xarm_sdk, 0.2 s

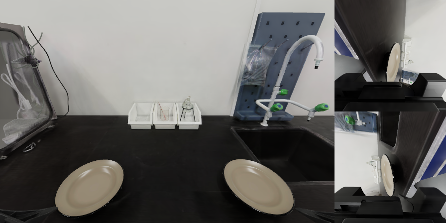R 285 -364 82, 90 21 -38, -37 -9 -93, 52. L 293 325 82, 89 -24 -39, 38 -10 92, 52. Camera 91 14 512, 90 -1 -44, -1 -100 1
right.set_servo_cartesian([285.4, -363.7, 82.2, -112.1, -0.2, -76.8])
right.set_gripper_position(593)
left.set_servo_cartesian([292.7, 324.9, 81.8, 113.1, 0.1, 75.2])
left.set_gripper_position(599)

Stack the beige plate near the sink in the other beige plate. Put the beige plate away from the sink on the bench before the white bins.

right.set_servo_cartesian([305.9, -356.7, 61.8, -113.7, 1.4, -77.3])
left.set_servo_cartesian([310.3, 320.3, 60.9, 114.1, 0.6, 75.0])
left.set_gripper_position(595)
